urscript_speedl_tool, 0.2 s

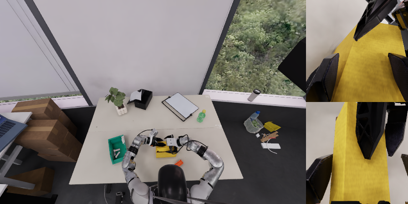R 85 898 365, -71 69 13, -4 -23 97, 84. L 66 905 386, 91 41 0, 27 -59 -76, 61. Camera 1039, -1 76 65, 100 1 0

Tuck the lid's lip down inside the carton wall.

speedl(in_tool([0.001, 0.002, 0.000, 0.00, 0.00, 0.00]), a=5) # right
rq_move(0) # right
speedl(in_tool([-0.009, 0.001, 0.009, -0.02, 0.02, 0.30]), a=5) # left
rq_move(66) # left
